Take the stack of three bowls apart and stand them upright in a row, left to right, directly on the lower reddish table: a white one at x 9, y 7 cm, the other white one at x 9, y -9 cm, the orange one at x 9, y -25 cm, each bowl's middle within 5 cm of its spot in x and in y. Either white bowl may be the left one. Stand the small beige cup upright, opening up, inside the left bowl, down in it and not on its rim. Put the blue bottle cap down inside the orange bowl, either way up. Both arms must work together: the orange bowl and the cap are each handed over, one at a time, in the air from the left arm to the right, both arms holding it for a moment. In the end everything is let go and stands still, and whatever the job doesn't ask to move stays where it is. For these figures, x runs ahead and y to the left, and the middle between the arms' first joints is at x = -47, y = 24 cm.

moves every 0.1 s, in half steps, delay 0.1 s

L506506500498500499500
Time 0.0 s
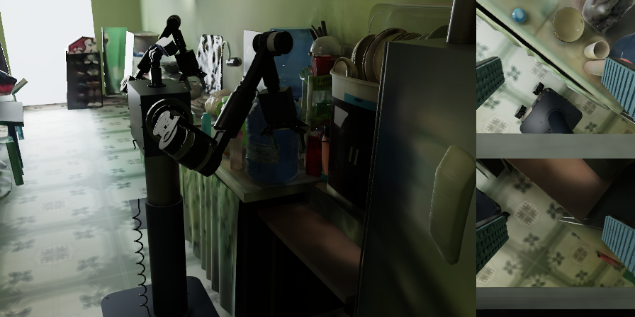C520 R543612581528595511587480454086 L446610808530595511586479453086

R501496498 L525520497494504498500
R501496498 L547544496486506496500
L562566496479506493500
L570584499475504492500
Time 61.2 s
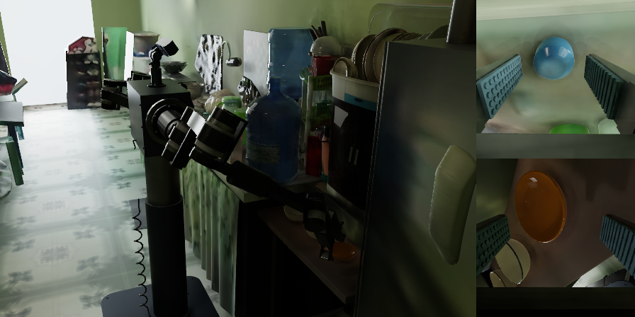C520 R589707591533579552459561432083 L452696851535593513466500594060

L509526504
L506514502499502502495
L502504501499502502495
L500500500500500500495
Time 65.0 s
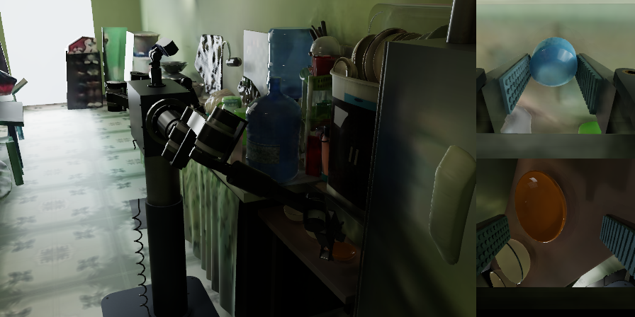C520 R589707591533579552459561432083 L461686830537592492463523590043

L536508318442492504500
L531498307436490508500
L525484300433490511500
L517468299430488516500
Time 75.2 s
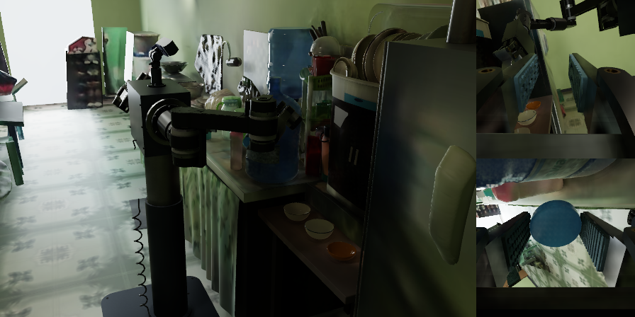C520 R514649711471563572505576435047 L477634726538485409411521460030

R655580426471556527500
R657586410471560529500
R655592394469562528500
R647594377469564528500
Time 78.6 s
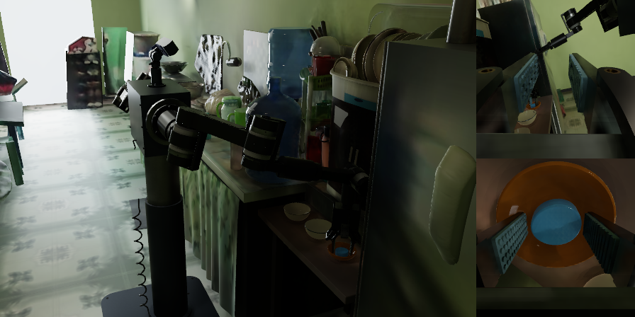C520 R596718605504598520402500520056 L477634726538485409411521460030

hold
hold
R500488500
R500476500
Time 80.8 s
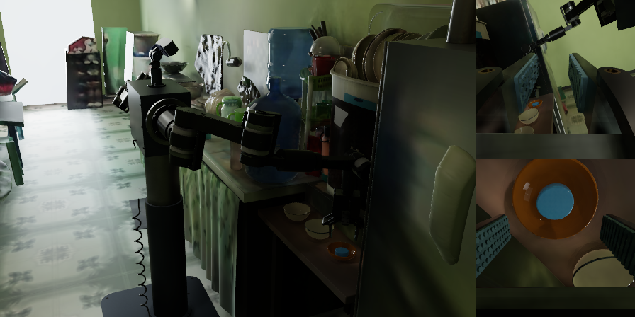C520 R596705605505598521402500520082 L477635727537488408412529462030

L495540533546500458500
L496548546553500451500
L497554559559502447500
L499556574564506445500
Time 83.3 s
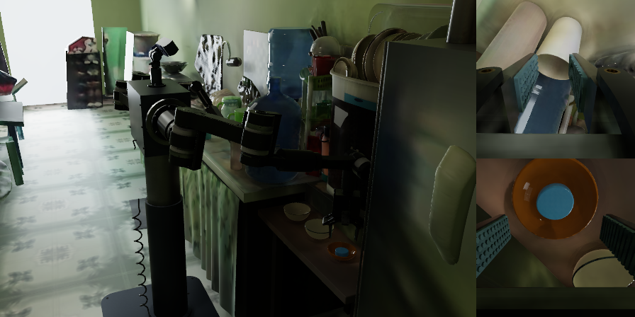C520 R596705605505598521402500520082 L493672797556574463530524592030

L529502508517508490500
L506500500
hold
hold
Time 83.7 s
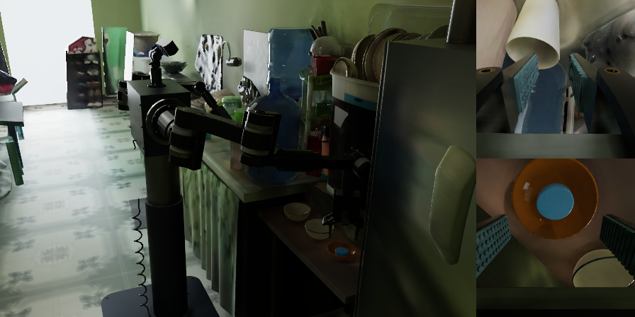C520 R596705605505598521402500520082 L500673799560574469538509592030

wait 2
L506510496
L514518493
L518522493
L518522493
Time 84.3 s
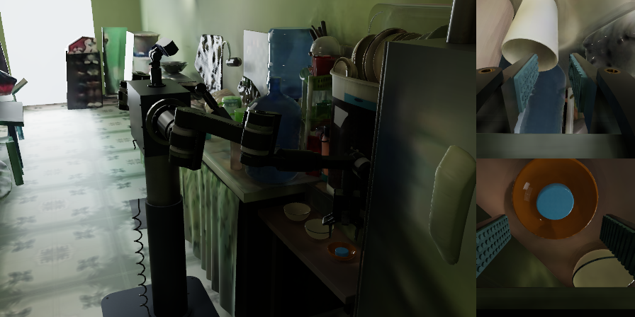C520 R596705605505598521402500520082 L501675798560574469537509592030

L511514494
L511512494
L516518494
L511514494
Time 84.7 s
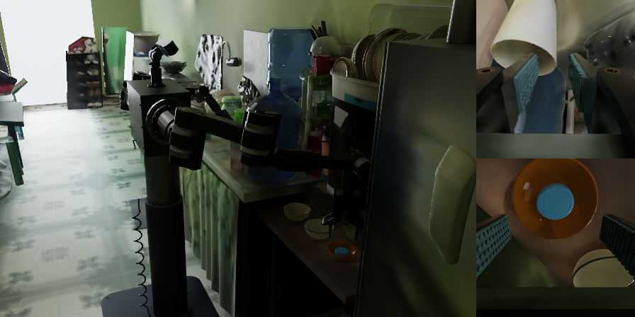C520 R596705605505598521402500520082 L505679797560574469538508592030

L509514493
L514518493
L510512496500500500494
L503502497500500500494
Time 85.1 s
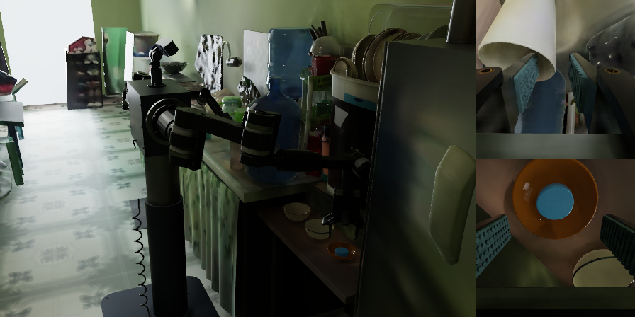C520 R596705605505598521402500520082 L507681796560574469538508592030

L500500500500500500488
L500500500500500500488
L500500500499500502488
L500500500500500500492
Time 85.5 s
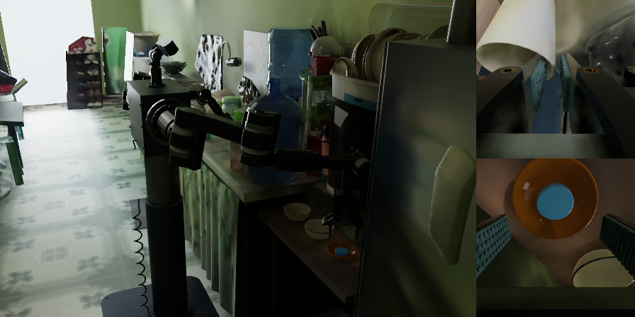C520 R596705605505598521402500520082 L507682796560574469537509592011

L500500500500500500494
L500500500500500500495
L501500498500500500495
L500500500500500500495
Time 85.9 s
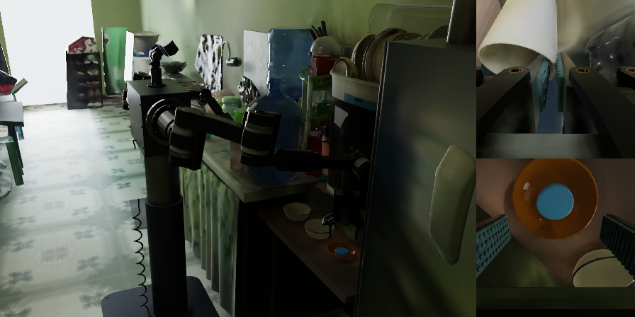C520 R596705605505598521402500520082 L507682796560574469537509592008

L500488504500500500504
L498478510
L492478514
L488484519
L492490514
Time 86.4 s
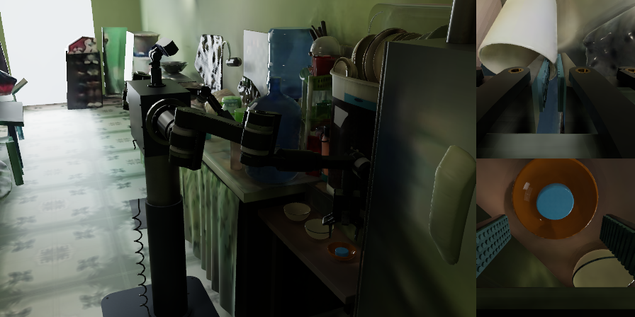C520 R596705605505598521402500520082 L506678798559574469537509592008

L494494510
L492494510
L492492510
L494492510
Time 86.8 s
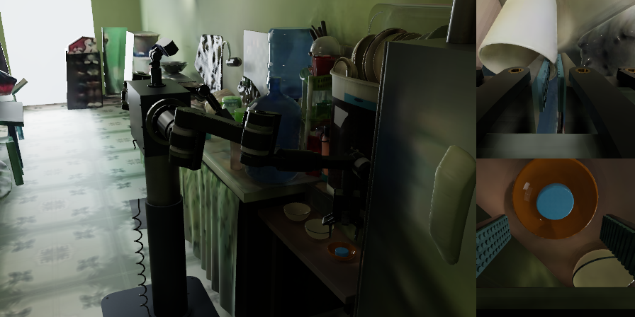C520 R596705605505598521402500520082 L504677800559574469537509592007

L492494508
L492496508
L494496508
L495496507
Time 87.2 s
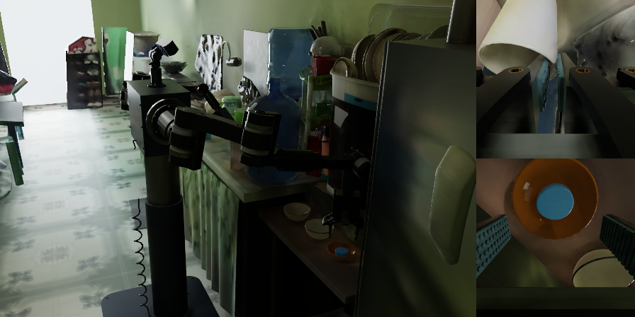C520 R596705605505598521402500520082 L503676802560574469537509592007

L495496507
L496496505
L498496504
L498496506
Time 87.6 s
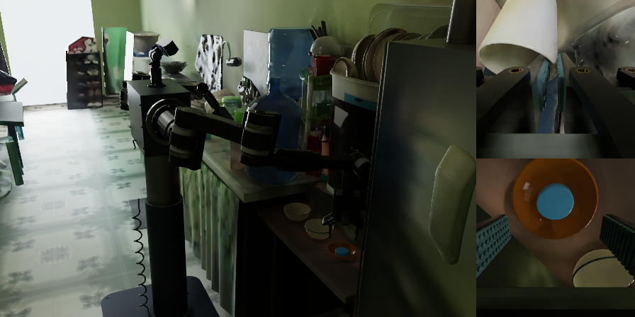C520 R596705605505598521402500520082 L502675803560574469537509592007

L496498505
L497498503
L498498504
L498498504
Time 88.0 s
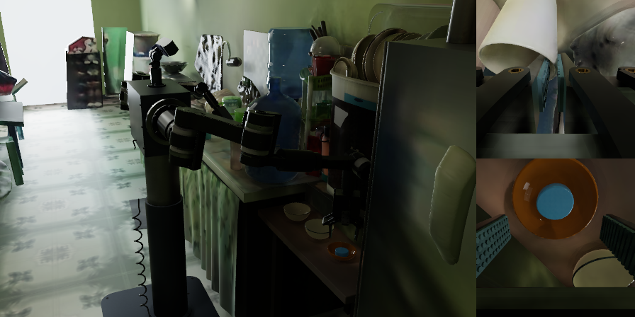C520 R596705605505598521402500520082 L501675804560574469537509592007

L497496503
L497496503
L498498504
L498498504
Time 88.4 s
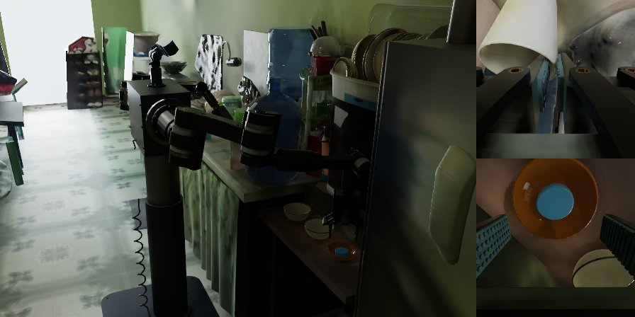C520 R596705605505598521402500520082 L501674805560574469537509592007

L497498503
L497498503
L498498504
hold
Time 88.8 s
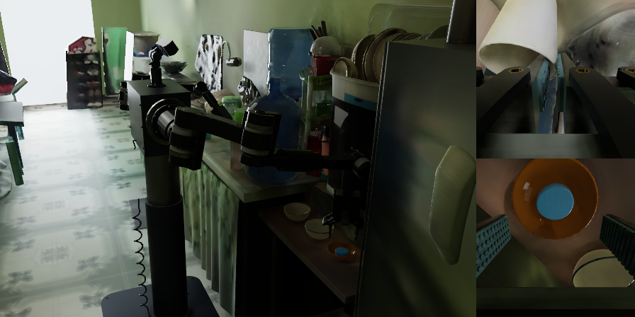C520 R596705605505598521402500520082 L500674806560574469537509592007

hold
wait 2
L500488500
L502456501497504497500
L499416502495506496500
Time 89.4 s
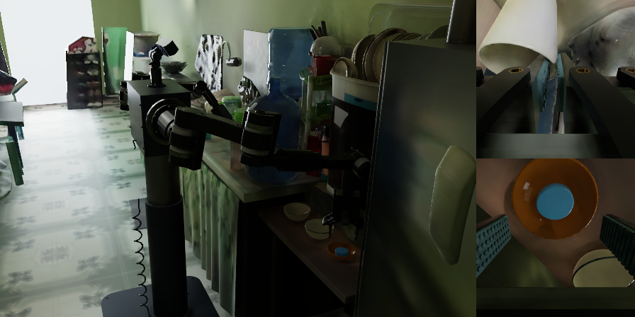C520 R596705605505598521402500520082 L500671806560574468538509592007

L495380502494508493500
L484352497493510491500
L471336492491512490500
L456330486491516490500
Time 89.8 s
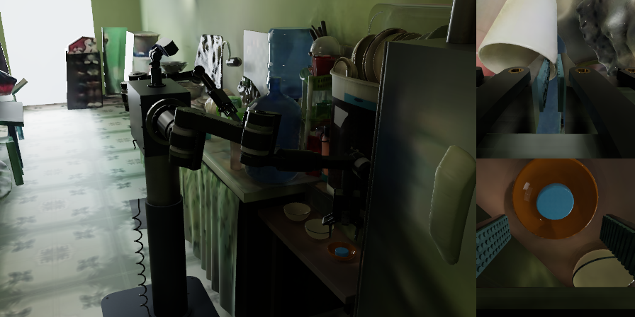C520 R596705605505598521402500520082 L498645805561569460545511589007

L441334481492518488500
L431354478494518489500
L433378478498514490500
L444410483499512491500
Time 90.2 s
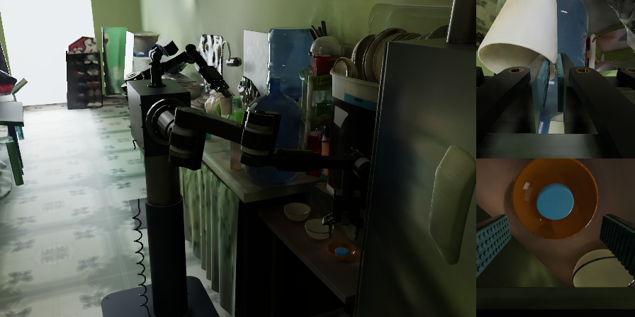C520 R596705605505598521402500520082 L485613801560562450556512582007

L464448492500508494500
L486480498
L498496499
hold
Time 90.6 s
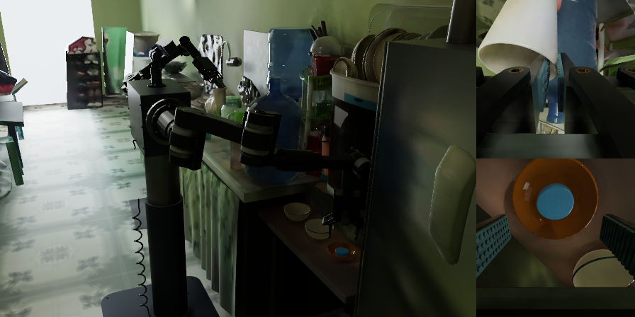C520 R596705605505598521402500520082 L479604799560560447560510579007

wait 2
L505502493501500503500
L519512469502502510500
L535528437508504516500
L548542405512506523500
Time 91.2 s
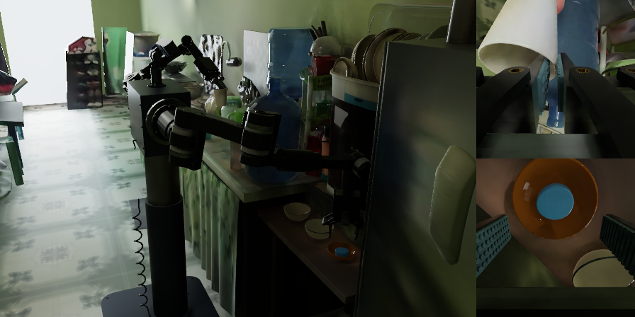C520 R596705605505598521402500520082 L481606795556564447560512579007

L552556381517508527500
L548570360521508526500
L539582341524510525500
L524592330527512524500
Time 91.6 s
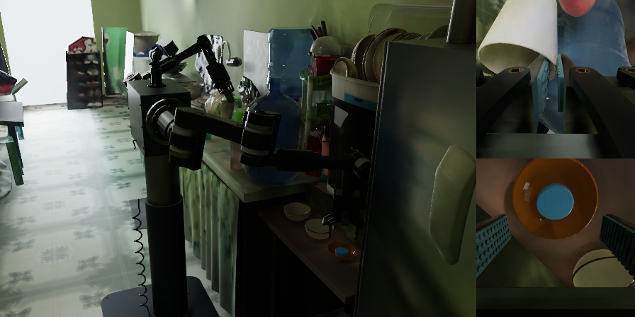C520 R596705605505598521402500520082 L492618770541579454560514578007

L504596326526512520500
L485598329527512513500
L468596339524514510500
L455590353521514507500
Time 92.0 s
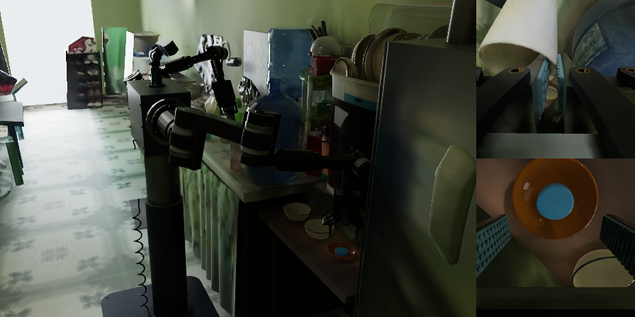C520 R596705605505598521402500520082 L492638734527591468564508576007

L447580374516512503500
L446566397513512501500
L455548427508510501500
L472528458504508500500
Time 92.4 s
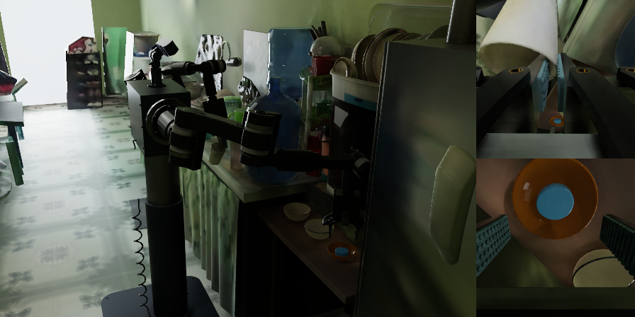C520 R596705605505598521402500520082 L480654708522595476570501571007

L490510483
L499502497
hold
hold
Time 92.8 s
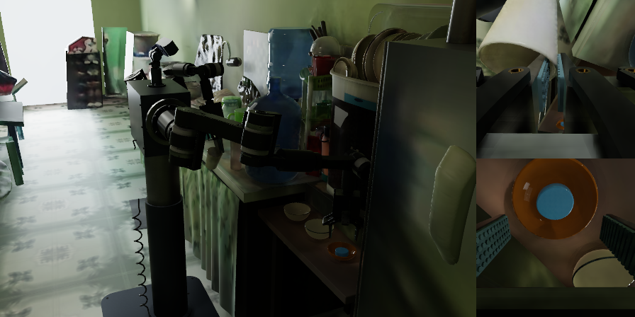C520 R596705605505598521402500520082 L479655706522595477572501570007

hold
L512502498500496500500
L544506494499490497500
L583510489495482491500
L617518486494476489500
L644528482492470488500
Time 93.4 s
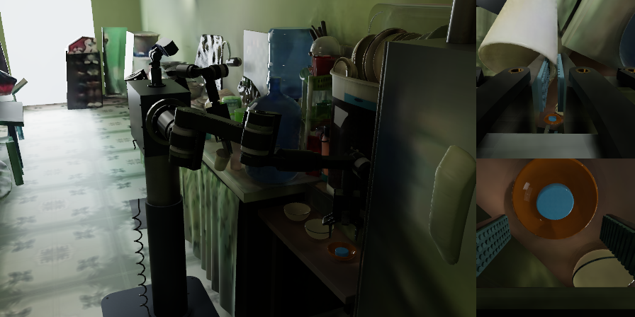C520 R596705605505598521402500520082 L492657705528593477564500577007

L661538479489466485500
L667548475490464483500
L665558469490464483500
L656564466488466482500
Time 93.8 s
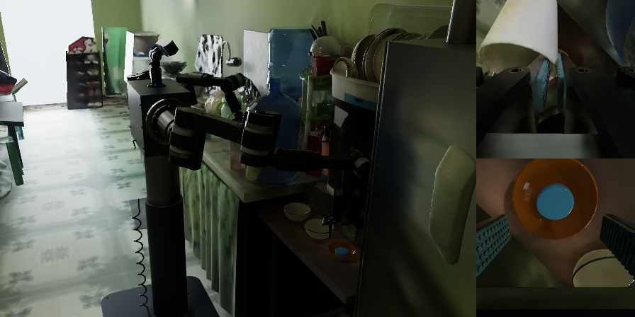C520 R596705605505598521402500520082 L527665701544587480541500591007

L637568462488468482500
L616568462490472483500
L593566459491478485500
L574560459492482488500
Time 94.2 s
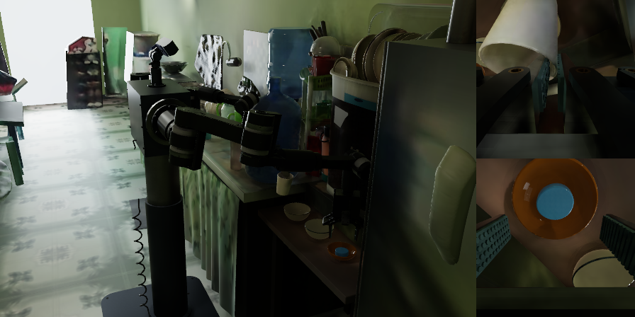C520 R596705605505598521402500520082 L557681694561578486516505599007

L552550463493486491500
L534536471495490491500
L517522481498496495500
L506510492
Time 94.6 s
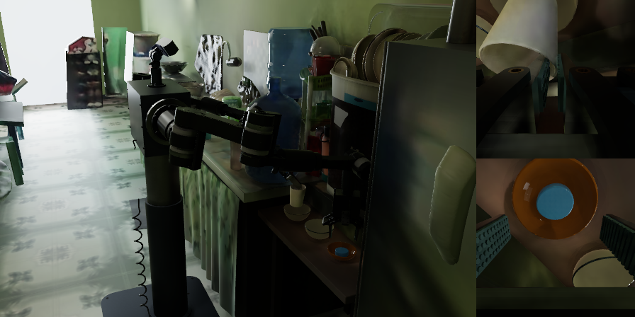C520 R596705605505598521402500520082 L565688689566574488509507599007

hold
hold
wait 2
L500512500
L501522498
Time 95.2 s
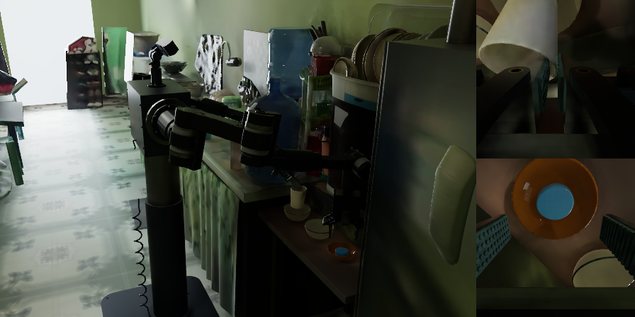C520 R596705605505598521402500520082 L565689688566574488509508599007

L499518497
L498520499
L500526500
L501520498
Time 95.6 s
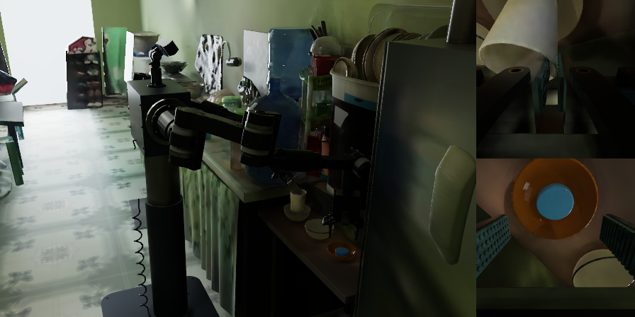C520 R596705605505598521402500520082 L565694688566574488509507599007

L501520498
L501526498
L500520500
L500518500497500501500
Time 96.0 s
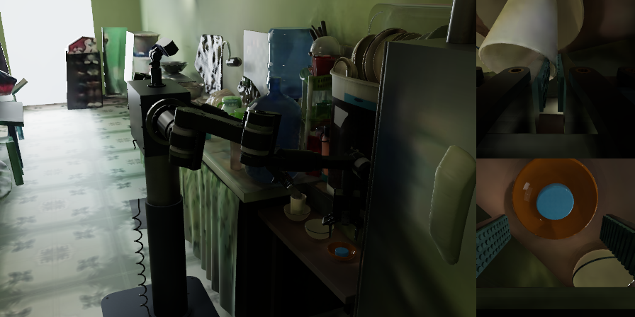C520 R596705605505598521402500520082 L566698688566574488509508599007

L500520500
L500520500
L500514500
L500506500500500500529
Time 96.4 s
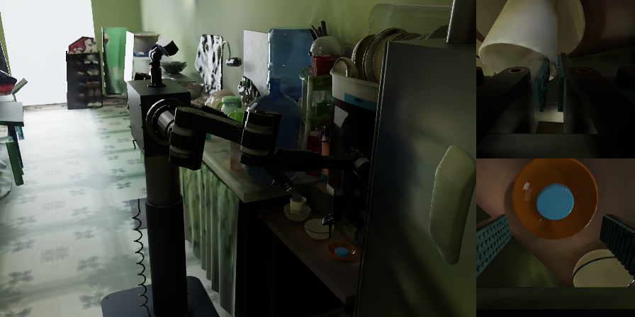C520 R596705605505598521402500520082 L566702688566574488509509599007

L500502500500500500529
L500500500500500500523
L500500500500500500506
hold
